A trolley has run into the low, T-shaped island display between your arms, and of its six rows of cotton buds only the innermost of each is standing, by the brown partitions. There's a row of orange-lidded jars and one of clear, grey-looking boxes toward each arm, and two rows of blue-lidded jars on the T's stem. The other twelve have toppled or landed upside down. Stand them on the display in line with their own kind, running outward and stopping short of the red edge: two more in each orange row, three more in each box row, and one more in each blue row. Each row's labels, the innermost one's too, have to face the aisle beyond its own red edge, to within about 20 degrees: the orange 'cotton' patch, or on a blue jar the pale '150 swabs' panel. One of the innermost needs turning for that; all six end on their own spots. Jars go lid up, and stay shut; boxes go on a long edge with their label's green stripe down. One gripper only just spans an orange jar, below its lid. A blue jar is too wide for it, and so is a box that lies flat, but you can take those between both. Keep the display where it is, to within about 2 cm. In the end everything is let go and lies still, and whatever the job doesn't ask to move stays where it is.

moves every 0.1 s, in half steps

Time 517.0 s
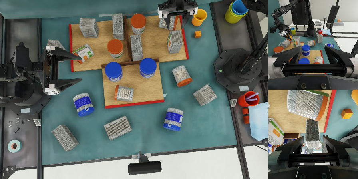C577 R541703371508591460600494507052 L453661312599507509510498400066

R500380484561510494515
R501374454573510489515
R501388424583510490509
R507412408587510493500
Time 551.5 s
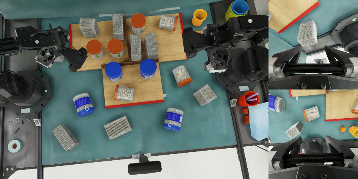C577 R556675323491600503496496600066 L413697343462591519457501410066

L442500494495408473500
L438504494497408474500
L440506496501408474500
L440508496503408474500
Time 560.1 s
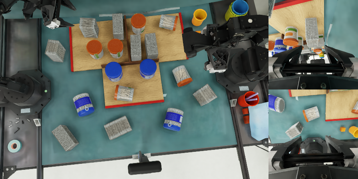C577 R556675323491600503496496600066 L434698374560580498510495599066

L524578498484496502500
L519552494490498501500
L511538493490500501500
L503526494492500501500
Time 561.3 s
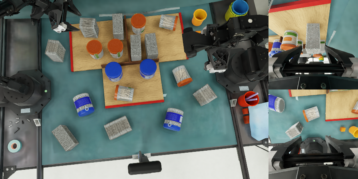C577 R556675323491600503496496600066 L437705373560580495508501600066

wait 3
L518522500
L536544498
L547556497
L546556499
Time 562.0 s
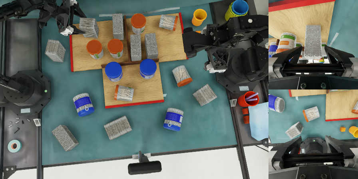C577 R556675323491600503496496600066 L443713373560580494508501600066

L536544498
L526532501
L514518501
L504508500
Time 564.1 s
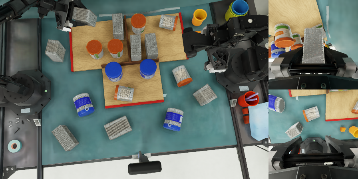C577 R556675323491600503496496600066 L448694372567574508527466590045

L499386510565536490490
L499402512561534494490
L499414514559532496490
L501426512555530497490
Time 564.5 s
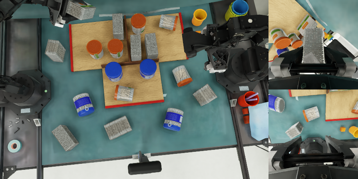C577 R556675323491600503496496600066 L447682372572567516544438564045

L499432514553528497490
L499436512552528499490
L499442512552528499490
L499444514556530502490
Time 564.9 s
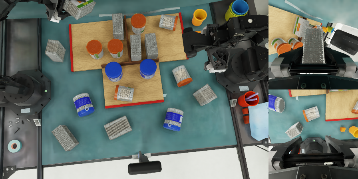C577 R556675323491600503496496600066 L447675373575563520555423532045

L499446514558534504490
L499448512562536504490
L497452512564536506490
L499460512562536506490
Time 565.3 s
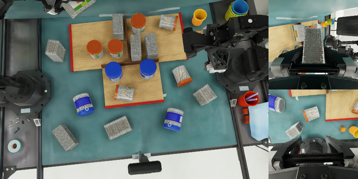C577 R556675323491600503496496600066 L447671374578559522562422489045

L499464512558534506490
L499478514554532507490
L499490514550532507490
L499496512547532509490
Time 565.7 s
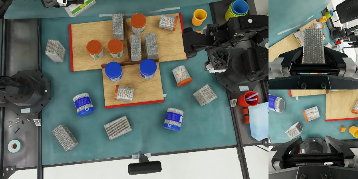C577 R556675323491600503496496600066 L447669375580556521558435451045

L499504510547534509490
L499512510551536509490
L499518510553540511490
L497532510553542511490
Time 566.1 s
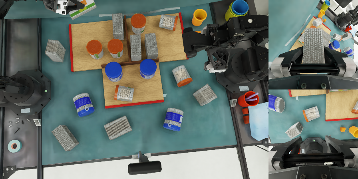C577 R556675323491600503496496600066 L447672376582555518544461419045

L499540510553544511490
L497556510549546511490
L499570508547546511490
L497592508537546510490
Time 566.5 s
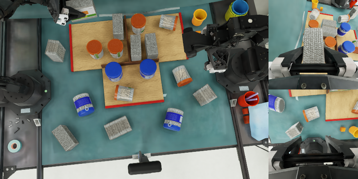C577 R556675323491600503496496600066 L448682377582556510516494401045

L497610508531546509490
L499620510518540506490
L499624512508532505490
L499616510498522504490
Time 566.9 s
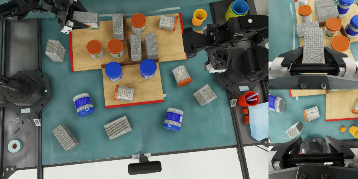C577 R556675323491600503496496600066 L449704377580560495489506401045

L499602510492514503490
L499578510492506501490
L499564508494502499490
L499542510
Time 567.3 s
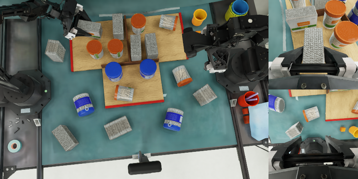C577 R556675323491600503496496600066 L449719376578561487483502401045

L497530510
L497514510
L497504508
L497500508
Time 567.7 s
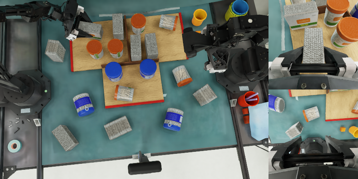C577 R556675323491600503496496600066 L449722376578561488483502401045

L497500508
L497500508
L497498508
L497500506
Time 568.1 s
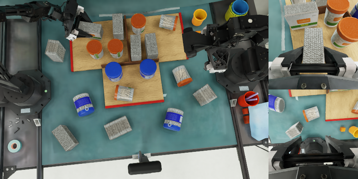C577 R556675323491600503496496600066 L449722377579560488484502401045

L497498506
L495500506
L497500506
hold
L498498504
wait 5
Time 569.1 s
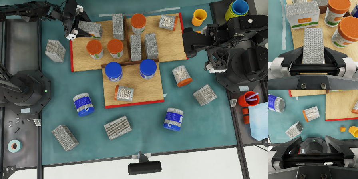C577 R556675323491600503496496600066 L448722377579560488484501401045

hold
L502500498500500500514
L502500500500500500506
hold
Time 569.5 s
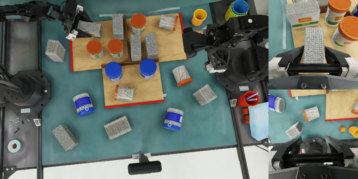C577 R556675323491600503496496600066 L448722377579561489485502401052

hold
hold
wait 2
L484478502502502500500
L463458508504500500500
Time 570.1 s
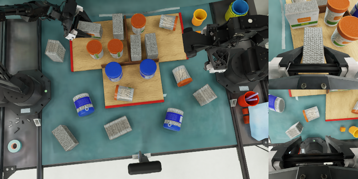C577 R556675323491600503496496600066 L447721377578561488484501401051

L446438519506500499500
L437430524508498499500
L454414518516500502500
L471400509524500502500
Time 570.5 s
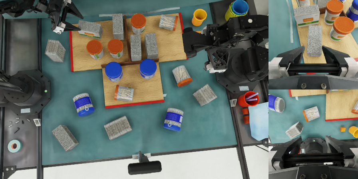C577 R556675323491600503496496600066 L438709380578561491485506401051

L486386501532502505516
L492376499535502508516
L496366498537504512509
L498362496537504516500
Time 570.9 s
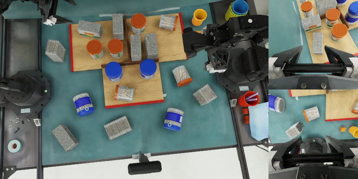C577 R556675323491600503496496600066 L436688381575566503483523404066

L507358495533500527500
L511358495530496537500
L520432496513492554500
L522508496496484566500
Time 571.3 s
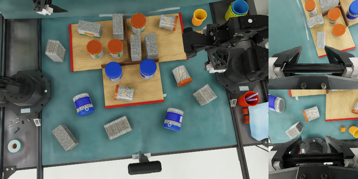C577 R556675323491600503496496600066 L437671379554583513481527406066

L522584498483486567500
L516624502478490562500
L510626505479494548500
L505612507482496538500
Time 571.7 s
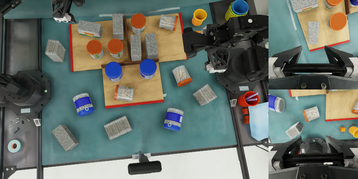C577 R556675323491600503496496600066 L439691378521598502481506402066

L507584507492498521500
L510562505499500508500
L510534503
L504518500
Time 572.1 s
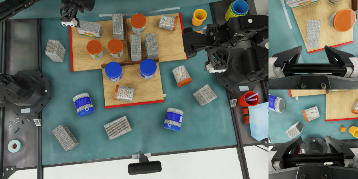C577 R556675323491600503496496600066 L440700379515599500482502402066

L502510500
L502508500
L502506498
L502506498
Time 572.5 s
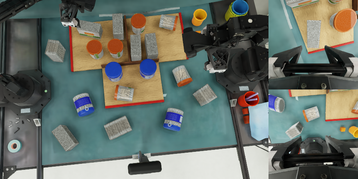C577 R556675323491600503496496600066 L440701379515599500482503402066

L502504498
hold
hold
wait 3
L502530498498502502500
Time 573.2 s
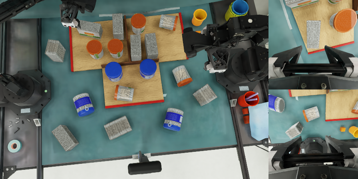C577 R556675323491600503496496600066 L440702379515599500481503402066

L506560497498506502500
L508574497
L510574497
L510556497
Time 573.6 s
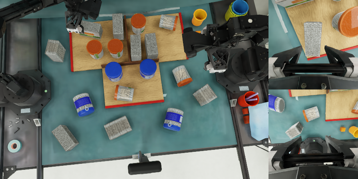C577 R556675323491600503496496600066 L442714378514599499479502402066

L508544497
L506522501
L504506504
L502498502502502498460
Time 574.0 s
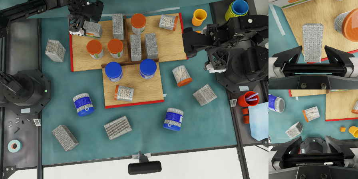C577 R556675323491600503496496600066 L442718378514599499479502402059

L502498502502502498460
L502496502502500498471
L502496500500500498479
L500496500500500500479
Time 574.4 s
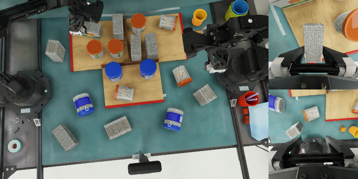C577 R556675323491600503496496600066 L443718378514599499478502402045

L502496500500500498479
hold
hold
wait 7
L502466504504500498490
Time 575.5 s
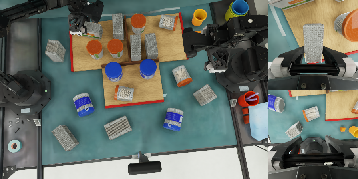C577 R556675323491600503496496600066 L443718378515599499478502402045

L505436509506502497490
L517422512504526498490
L526420517502548500490
L535430515502566500490
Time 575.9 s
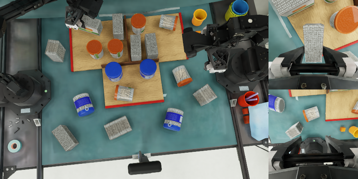C577 R556675323491600503496496600066 L445706380515599497459503409045

L543436514502572500490
L547450513502574502490
L549458511502572502490
L549466511502574502490
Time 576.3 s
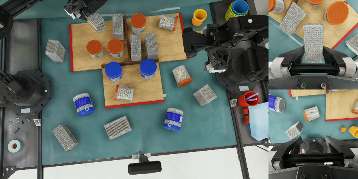C577 R556675323491600503496496600066 L454696381513599492422505437045

L551470511502574502490
L549482509500572502490
L550492507502574502490
L534536503500556504490
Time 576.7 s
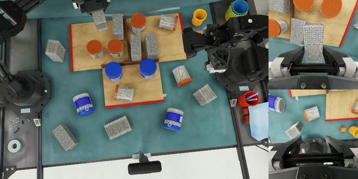C577 R556675323491600503496496600066 L462694381507599487402505479045

L520574500500536504490
L510596501500518504490
L502604500498506504490
L500590498
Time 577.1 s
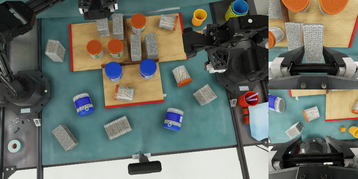C577 R556675323491600503496496600066 L464708381505599487401504490045

L498574498
L500556496
L500544496
L500526496
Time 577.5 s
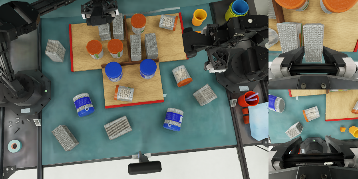C577 R556675323491600503496496600066 L464716381505599487401504490045

L498516496
L498510496
L498510496
L498506496
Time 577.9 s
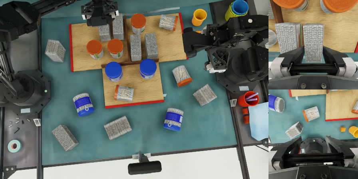C577 R556675323491600503496496600066 L464718381505599486401503490045

L500504496
hold
hold
L502502500500500500514
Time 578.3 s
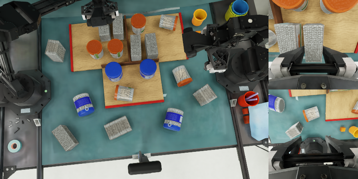C577 R556675323491600503496496600066 L464718381504599486401503490046

L500502498500500500506
hold
hold
hold
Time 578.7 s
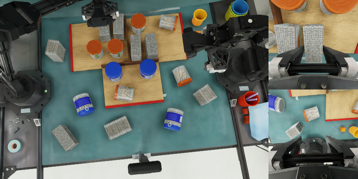C577 R556675323491600503496496600066 L464718380504599486400503490051

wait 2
L503464508502500496500
L504430517505500494500
L504402519507502495500
L504382519509502493500
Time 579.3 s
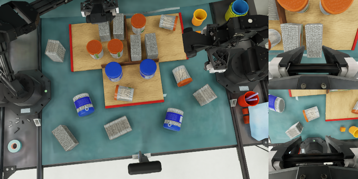C577 R556675323491600503496496600066 L465710381504599486400503491051

L454392501503510494500
L407404483498520496500
L368434469492520499516
L353462457485518505516
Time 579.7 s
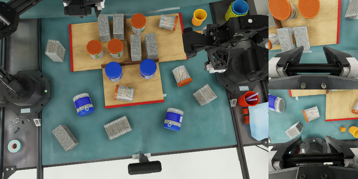C577 R556675323491600503496496600066 L449697377503598482400504504061

L352488447479516506509
L355498443475512506500
L365512442472508503500
L375522439468506503500
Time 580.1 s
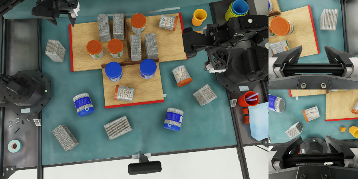C577 R556675323491600503496496600066 L425697367499594467401503512066

L399538440463506504500
L422550440461506506500
L455552451474504503500
L477552464486500503500
